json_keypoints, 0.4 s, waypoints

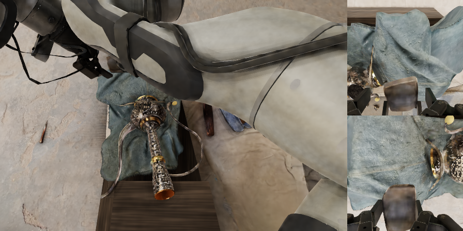R 545 -55 377, 0 20 -98, -100 1 0, 56. L 539 -12 375, -1 -50 -86, 100 -1 0, 88. Camera 165 -211 872, 39 4 -92, 1 -100 -4
{"right": {"points": [545.2, -79.2, 494.4, 582.7, -55.0, 376.8, 507.0, -54.5, 377.1]}, "left": {"points": [540.3, 48.4, 478.4, 593.3, -12.5, 374.6, 485.5, -11.7, 375.0]}}

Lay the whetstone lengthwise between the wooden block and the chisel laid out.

{"right": {"points": [542.3, -80.0, 496.2, 560.4, -55.9, 378.6, 524.3, -55.6, 378.7]}, "left": {"points": [541.2, 45.9, 477.5, 595.1, -14.1, 373.6, 487.4, -14.4, 373.7]}}
